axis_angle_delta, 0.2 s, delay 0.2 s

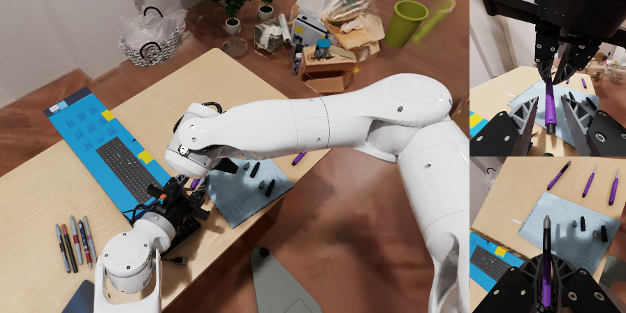R 480 -179 145, 34 -24 -91, -87 -44 -21, 14. L 467 -146 131, 41 -87 -28, -91 -42 -1, 36. Camera 155 2 763, 40 -34 -85, -64 -77 0

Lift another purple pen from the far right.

right position: 0.0 0.0 0.0; rotation: -0.61 -0.59 -0.53 0.1; gripper: 0.0
left gripper: 0.0
